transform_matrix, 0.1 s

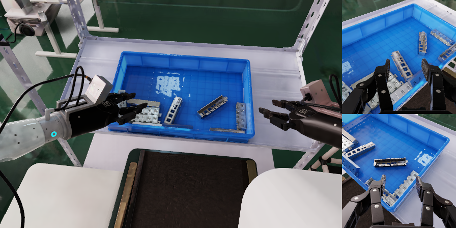R 640 -130 499, 68 56 -48, 65 -76 3, 50. L 609 256 499, 75 -55 -36, -60 -80 -3, 50. Camera 125 86 1062, 62 9 -78, 14 -99 0
right matrix: 0.345 0.649 0.678 0.640 0.330 -0.760 0.560 -0.130 0.879 0.031 -0.476 0.499; gripper: 0.050
left matrix: 0.276 -0.599 0.752 0.609 -0.236 -0.800 -0.551 0.256 0.932 -0.026 -0.362 0.499; gripper: 0.050

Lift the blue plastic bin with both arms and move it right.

right matrix: 0.391 0.595 0.702 0.662 0.320 -0.803 0.503 -0.126 0.863 0.028 -0.504 0.489; gripper: 0.049
left matrix: 0.313 -0.535 0.785 0.636 -0.219 -0.845 -0.489 0.275 0.924 -0.019 -0.381 0.494; gripper: 0.049
